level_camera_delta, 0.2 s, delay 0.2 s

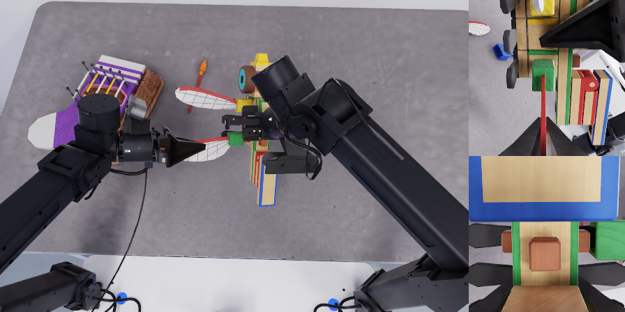R 48 593 321, -28 87 39, -96 -24 -14, 31. L -66 598 276, 96 26 12, 28 -73 -62, 3. Camera 824, 0 92 39, 100 0 0

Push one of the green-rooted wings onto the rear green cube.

R500500500500500500485 L500499498502497497497
